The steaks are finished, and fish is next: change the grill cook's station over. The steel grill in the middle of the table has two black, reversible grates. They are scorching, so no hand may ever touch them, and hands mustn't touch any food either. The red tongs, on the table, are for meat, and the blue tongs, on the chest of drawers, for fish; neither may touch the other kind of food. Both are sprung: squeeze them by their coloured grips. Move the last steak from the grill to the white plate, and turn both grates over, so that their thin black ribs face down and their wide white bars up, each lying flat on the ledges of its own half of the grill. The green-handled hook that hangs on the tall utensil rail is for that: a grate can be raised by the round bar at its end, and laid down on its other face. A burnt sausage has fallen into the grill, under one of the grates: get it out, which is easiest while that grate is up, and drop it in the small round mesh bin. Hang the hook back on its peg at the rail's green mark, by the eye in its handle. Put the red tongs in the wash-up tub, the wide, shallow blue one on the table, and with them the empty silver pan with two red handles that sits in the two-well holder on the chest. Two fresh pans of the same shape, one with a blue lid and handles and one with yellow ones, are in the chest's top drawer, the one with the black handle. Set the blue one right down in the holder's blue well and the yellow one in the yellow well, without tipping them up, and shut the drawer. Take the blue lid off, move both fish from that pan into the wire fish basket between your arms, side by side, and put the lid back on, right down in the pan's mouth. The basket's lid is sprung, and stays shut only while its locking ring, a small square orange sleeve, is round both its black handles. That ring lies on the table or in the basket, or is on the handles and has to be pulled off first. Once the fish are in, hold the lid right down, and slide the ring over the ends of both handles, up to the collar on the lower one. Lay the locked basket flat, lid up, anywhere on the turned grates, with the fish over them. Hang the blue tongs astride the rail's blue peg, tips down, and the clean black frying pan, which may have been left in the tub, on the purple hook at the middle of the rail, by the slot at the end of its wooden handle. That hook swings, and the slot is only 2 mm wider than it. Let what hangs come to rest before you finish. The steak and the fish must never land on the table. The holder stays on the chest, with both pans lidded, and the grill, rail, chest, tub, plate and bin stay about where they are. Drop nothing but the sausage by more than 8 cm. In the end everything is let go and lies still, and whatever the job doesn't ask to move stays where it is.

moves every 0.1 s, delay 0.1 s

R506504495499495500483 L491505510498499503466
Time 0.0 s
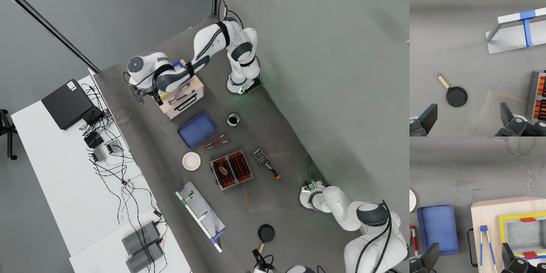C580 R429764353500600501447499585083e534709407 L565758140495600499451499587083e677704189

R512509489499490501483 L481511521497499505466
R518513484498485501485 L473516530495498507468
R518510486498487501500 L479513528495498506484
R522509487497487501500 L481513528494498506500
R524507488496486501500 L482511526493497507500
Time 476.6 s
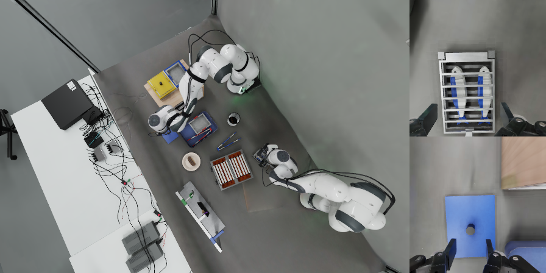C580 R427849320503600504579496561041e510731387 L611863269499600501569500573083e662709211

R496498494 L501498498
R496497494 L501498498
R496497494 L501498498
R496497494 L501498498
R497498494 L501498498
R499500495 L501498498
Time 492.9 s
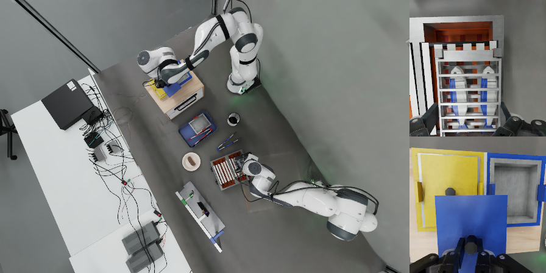C580 R440790389517598510576480562018e542705418 L567850252501600502593499536078e650714203

R530492551505499498490 L491512501
R531492555505499498490 L492511500
R528492547504499498490 L492510500
R529492545504499498490 L492510500
R528493541505499498490 L492511500
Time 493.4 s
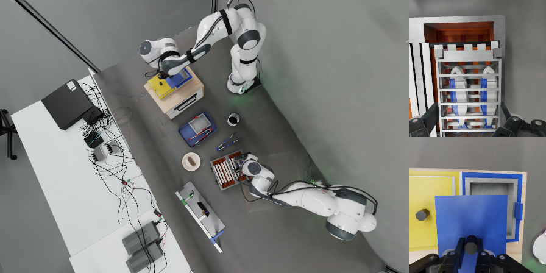C580 R443790403520597512576477561018e546704421 L567850253501600502593499536078e650714203

R528493539505499498490 L492511500
R526494536504499498490 L492511500
R525493533504499499490 L492511500
R523493527504499499490 L492511500
R522496521504499499490 L494510500
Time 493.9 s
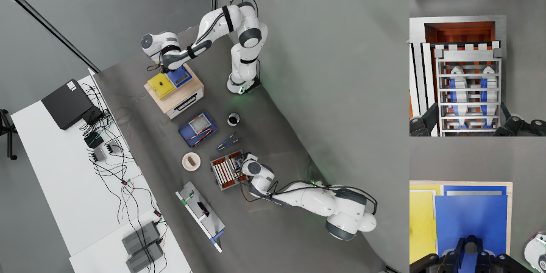C580 R446790413521597513576475561018e548704423 L566851252500600501593500537078e649715203

R521499516503499499490 L496507501
R520501514503499499490 L498504501
R519503514503499500490
R517503514503499501490
R516503514503498501490
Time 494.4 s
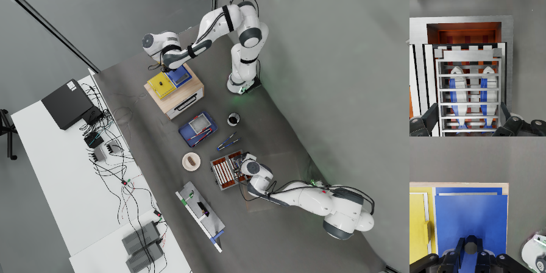C580 R447793414523596514575474560018e549704424 L565853253499600501593500537078e648716204

R516500513503498501490
R516497512503498501490
R515495512503499501490
R515494512503499501490
R514493512503499501490
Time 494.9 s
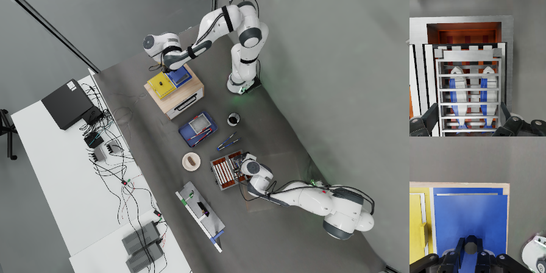C580 R448794414523596514575473560018e549704424 L565853253499600501593500537078e648716204

R514493512503499501490
R514493512503499501490
R514493512503499501490
R514493511503499501490
R514494509
R512494505
R509495503
R507496502
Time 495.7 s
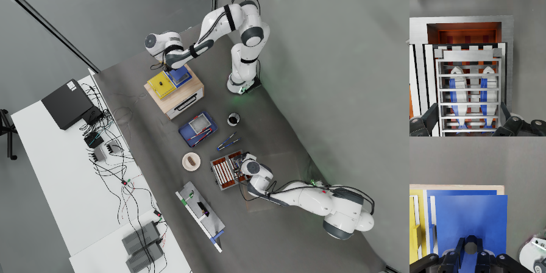C580 R450794417522596515575473560018e552703425 L565853253499600501593500537078e648716204

R506497502
R506497502
R505497502
R504497501
R503498501
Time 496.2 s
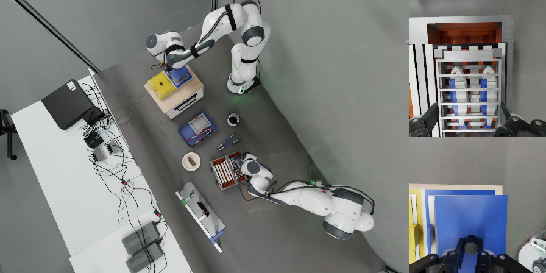C580 R451793417522596516575473561018e553703425 L565853253499600501593500537078e648716204

R502499501
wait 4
R501502499
R501506498
R500509498
R499511497
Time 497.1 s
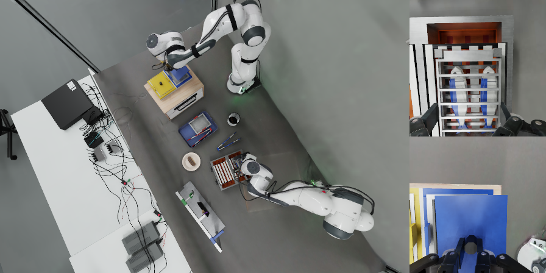C580 R452794417522596517574472561018e553703425 L565853253499600501593500537078e648716204

R498512497
R496513497
R495514497
R495515496
R494515496
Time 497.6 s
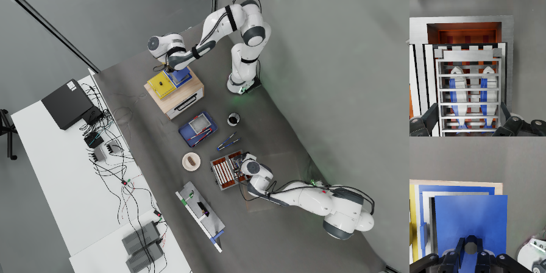C580 R453797417522596517574472561018e553703425 L565853253499600501593500537078e648716204

R494515496
R493512496
R493509497
R490507495
R487507494
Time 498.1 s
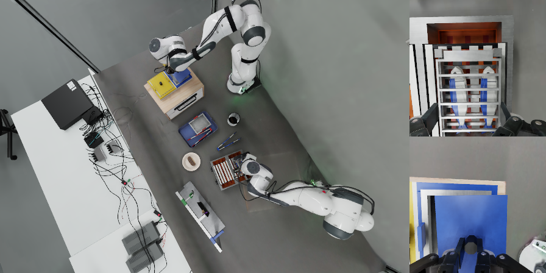C580 R453800416522596517574472562018e553703425 L565853253499600501593500537078e648716204

R485507492
R483508491
R484509493499503503490
R486509494497503505490
R489509496495503507490
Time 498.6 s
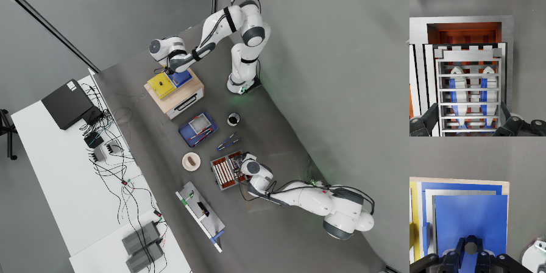C580 R451801415520597517574474562018e553703425 L565853253499600501593500537078e648716204

R494510497493503508490
R498509498491503509490
R502506497490502509490
R504504496489502509490
R505503495488501509490
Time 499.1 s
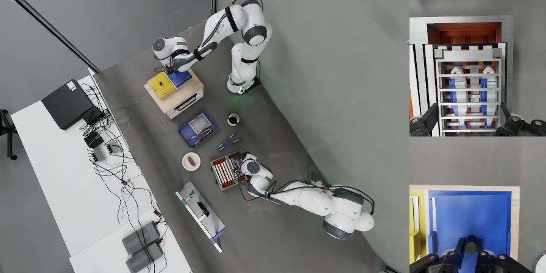C580 R449804416510599512577485562018e557703426 L565853253499600501593500537078e648716204

R505503494490501507490
R504502493491501504490
R503504493493501502490
R502507493494501500490
R502509494494501499490
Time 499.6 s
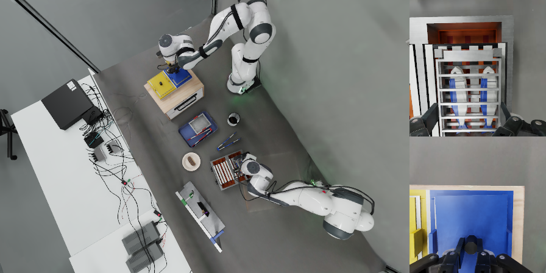C580 R449804416503600508578492563018e562703428 L565853253499600501593500537078e648716204

R502510494494501499490
R501511494494501499490
R501512495494501499490
R499510497495501499490
R497509499495501498490
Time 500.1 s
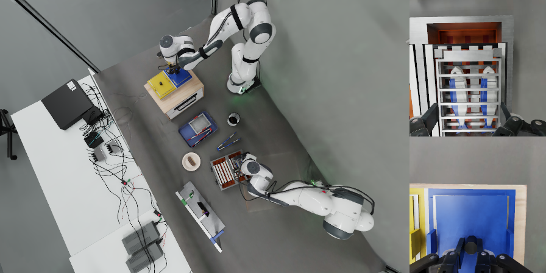C580 R450806416503600508577493563018e562703428 L565853253499600501593500537078e648716204

R496509501495501498490
R494508503495501498490
R494508503495502498490
R494508503495502498490
R496508501496502498490
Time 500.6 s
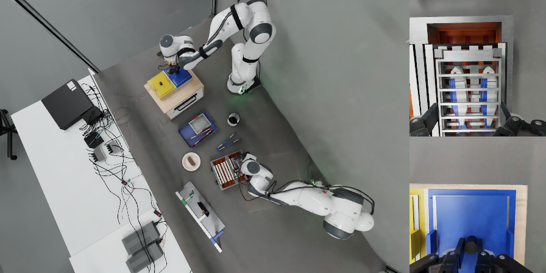C580 R450806416503600507578494563017e562703428 L565853253499600501593500537078e648716204

R497508499496501498490
R499508497496501498490
R501507495496501498490
R501507495496501498490
R501507495496501498490
R501507495496501498490
R501507495496501498490
R500507495496501498490
R500506497497501499490
R499506497
R499506497
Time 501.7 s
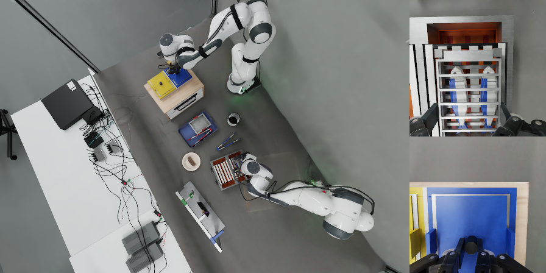C580 R450806416503600504578495562018e562703429 L565853253499600501593500537078e648716204

R499506497
R500503498 L500501499500500500514
R501501500500500500490 L500501499500500500505
R501501500500499500516 L500501499500500500505
R501501500500499500516
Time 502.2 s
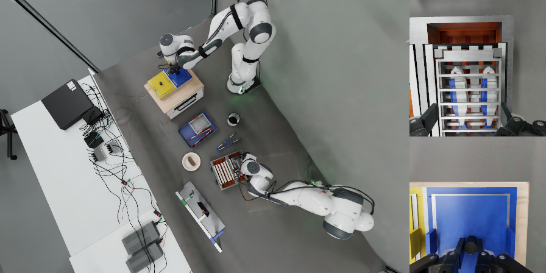C580 R450807416503600504578495562018e562703429 L564853252499600501593500538083e647716204

R501501500500499500516
R499499500500500500506 L501497500
R496496500 L500496501
R495495500 L500496500
R495495500 L500496500
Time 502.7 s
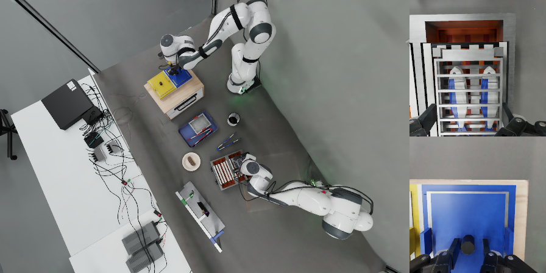C580 R451808415504600504578494563033e562703429 L565854252500600501593500538083e647716204

R495495500 L500496500
R495495500 L500496500
R496495500 L500496500
R497496500 L500496500
R498497500 L500496500
L501496500
L502491499
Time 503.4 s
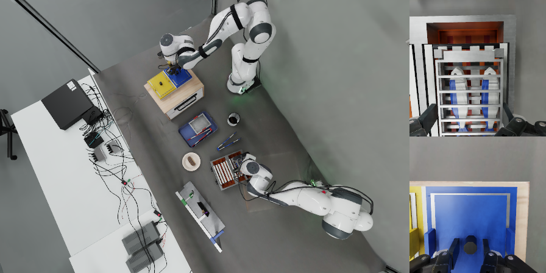C580 R450807415503600504578495563033e562703429 L564854253499600501593500538083e647716204

L502486499
L503480499
L504476498
R500494499 L503464502
R500488499 L502455506
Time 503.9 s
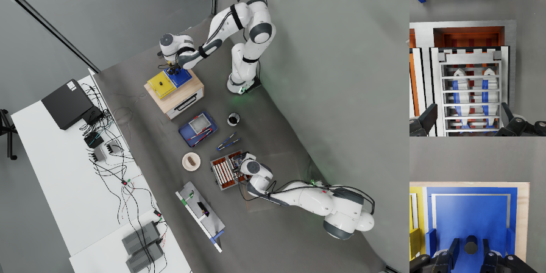C580 R450806415503600504578495563033e562703429 L563849253497600501593502537083e649715204

R500486499 L502455507
R502483498 L502453511501499497500
R503481497499500499500 L502454513502498496500
R504482496 L502459513502498496500
R505471496 L502469515502495495482
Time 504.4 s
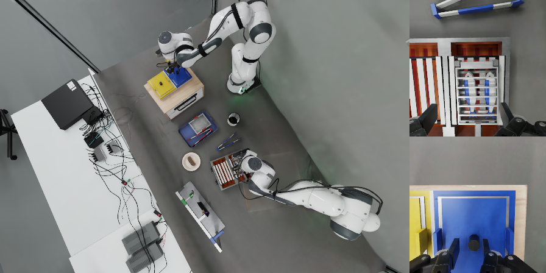C580 R448801416503600504578495562033e563703429 L560833257497600500592503539083e654712205

R505461496 L503478516502491494482
R505455496 L504486517501489494483
R505451496 L503495519501486493500
R505450496 L502503521502484493500
R505451496 L500510522502483492500
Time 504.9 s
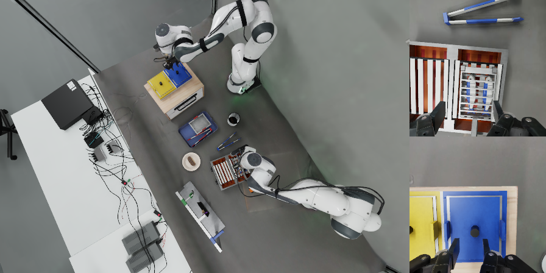C580 R448787416503600503579495562033e565703429 L559826261499600498586502550065e654713206

R504465496 L497516524502480491500
R504480496 L495518525501477490500
R504493496 L493519527501475490500
R505500496 L492519529501474490500
R505501496 L492519529501473490500
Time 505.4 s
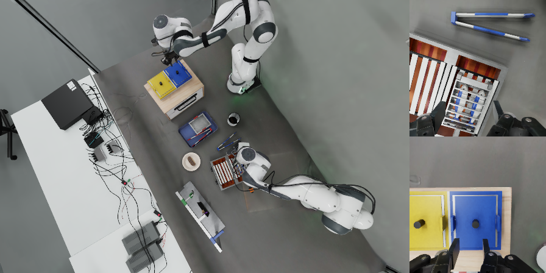C580 R448778416503600503578496562033e567703429 L557831268505600498569498573065e646718209

R504501496 L493518529501473490500
R504501496 L494517530501473490500
R504501496 L494516530501473490500
R504501497 L494515530501473489500
R504501496 L494515530501473489500
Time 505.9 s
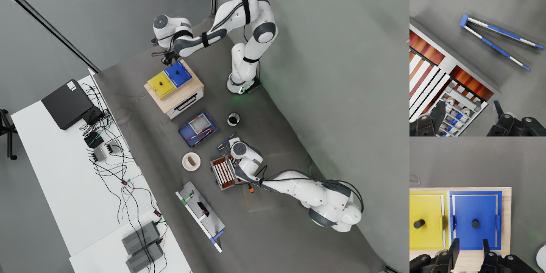C580 R449778416503600503578496562033e567703429 L554837277513599499540496592065e638726214

R504501497 L493516530502473490500
R503501497 L493516530502473490500
R503501498 L494516530502473490500
R503501498 L494516530501473490500
R503501498 L494515530501473490500
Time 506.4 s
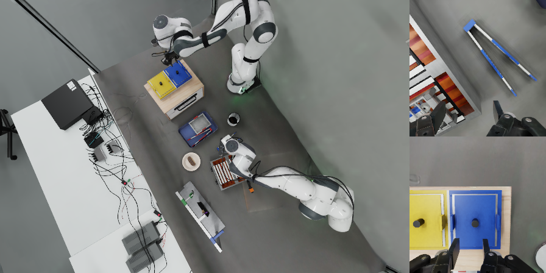C580 R449778415503600503578496562033e567703429 L551842286519598504506495600065e632735219

R503501498 L494515530501473490500
R503501498 L494515530502473490500
R502500498 L494515530502473490500
R501500498 L496511522502481491500
R501500499 L496510521502483492500
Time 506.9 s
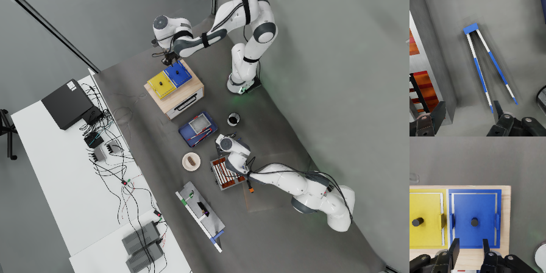C580 R449778415504600503578495562033e567703429 L548847294524597510473497596065e627743223

L497508520502483492500
L497507520502483493500
L499505516503488494500
L500505514503490494500
L500504513503490494500
